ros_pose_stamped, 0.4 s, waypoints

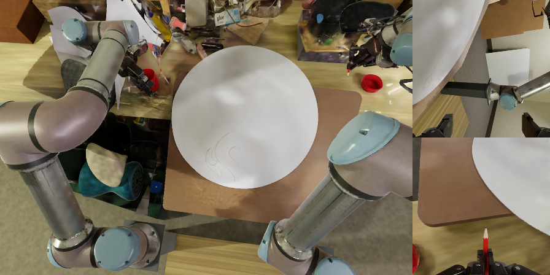R 723 -410 183, 12 25 -96, 13 96 26, 6. L 532 310 210, -50 -80 -33, -17 -28 94, 88. Camera 82 0 982, 35 11 -93, 13 -99 -7
right_pose: {position: {x: 0.7229, y: -0.4102, z: 0.1828}, orientation: {x: 0.074, y: 0.988, z: 0.129, w: 0.049}}
right_gripper: {position: 0.0057}
left_pose: {position: {x: 0.5318, y: 0.3097, z: 0.2104}, orientation: {x: 0.785, y: -0.225, z: -0.161, w: 0.554}}
left_gripper: {position: 0.0876}

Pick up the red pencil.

right_pose: {position: {x: 0.6954, y: -0.2438, z: 0.2845}, orientation: {x: -0.210, y: 0.949, z: 0.206, w: 0.115}}
right_gripper: {position: 0.0001}
left_pose: {position: {x: 0.5317, y: 0.3097, z: 0.2103}, orientation: {x: 0.785, y: -0.225, z: -0.161, w: 0.554}}
